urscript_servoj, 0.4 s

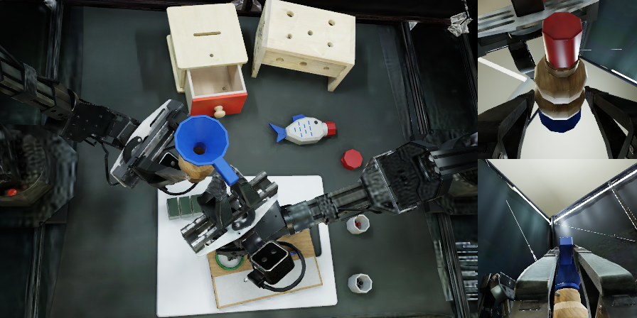R joints 16 60 -43 -165 102 113, -107 122 368, 23 15 96, 58 -81 -1, 14. L joints 15 -3 68 -139 104 -19, -62 155 308, -48 -69 53, 82 -57 -1, 52. Camera -252 200 863, 32 -18 -93, -6 -98 17
servoj([0.2764, 1.0478, -0.7493, -2.8761, 1.7880, 1.9783]) # right
rq_move(199) # right
servoj([0.2599, -0.0447, 1.1781, -2.4220, 1.8182, -0.3347]) # left
rq_move(42) # left

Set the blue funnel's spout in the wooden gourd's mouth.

servoj([0.2764, 1.0478, -0.7493, -2.8761, 1.7890, 1.9783]) # right
rq_move(89) # right
rq_move(93) # left
